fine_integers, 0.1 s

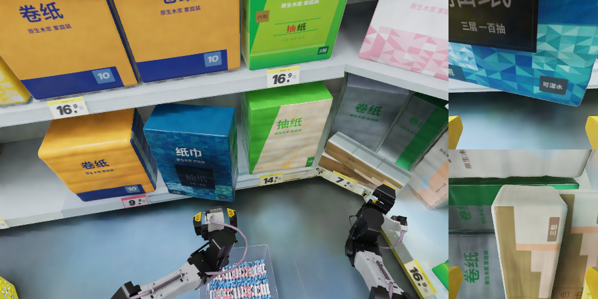R 490 -476 122, 79 -61 -1, -1 0 -100, 94. L 415 104 74, 95 21 -22, 21 -98 -2, 94. Camera 1 -20 936, 64 10 -76, 8 -99 -6
48998,-47612,12211,-8361,16806,-16711,9400,41510,10407,7394,-23307,-2377,-18639,9400

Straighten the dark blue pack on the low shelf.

49225,-47903,12005,-8407,16838,-16697,9400,42086,10450,7177,-23300,-2331,-18611,9400
